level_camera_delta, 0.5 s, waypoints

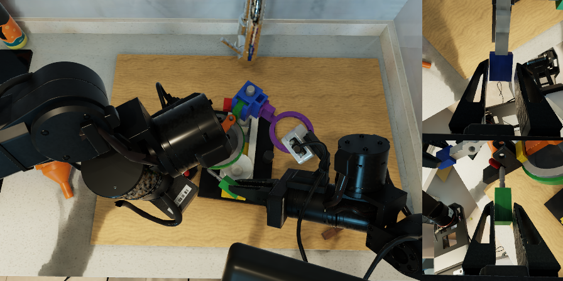R 44 508 113, -89 38 26, 46 69 56, 15. L -65 460 112, 10 98 17, 79 2 -61, 21. Camera 706, 0 93 36, 100 0 0

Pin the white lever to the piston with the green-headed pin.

R500500500500500500485 L497504499499500499488
